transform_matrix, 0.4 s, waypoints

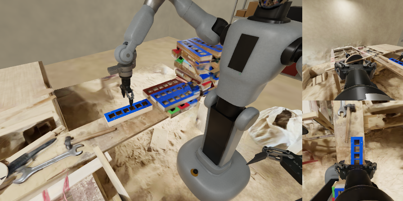R 488 -357 909, 6 1 -100, -1 -100 -1, 102. L 419 325 1082, 92 -30 -26, -31 -95 0, 102. Camera 737 318 1470, -42 -67 -61, -85 53 0
right matrix: 0.998 -0.013 0.058 0.488 -0.013 -1.000 0.005 -0.357 0.058 -0.006 -0.998 0.909; gripper: 0.102
left matrix: 0.249 -0.308 0.918 0.419 -0.084 -0.951 -0.297 0.325 0.965 -0.003 -0.262 1.082; gripper: 0.102

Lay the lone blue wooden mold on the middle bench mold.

right matrix: 0.998 -0.011 0.055 0.474 -0.011 -1.000 -0.005 -0.375 0.056 0.004 -0.998 0.834
